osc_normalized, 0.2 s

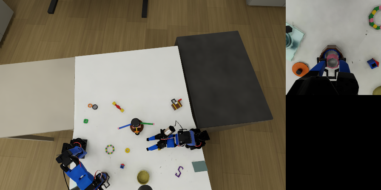R 1 -66 61, 3 98 -19, 86 -12 -49, 47. L -147 181 50, 2 3 -100, 59 -81 -1, 27. Camera -25 -43 894, 33 -1 -94, -8 -100 -1

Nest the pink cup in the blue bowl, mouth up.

[0.000, 0.000, 0.000, 0.000, 0.000, 0.000, 0.17, 0.000, -0.002, -0.003, 0.000, 0.000, 0.000, 0.70]
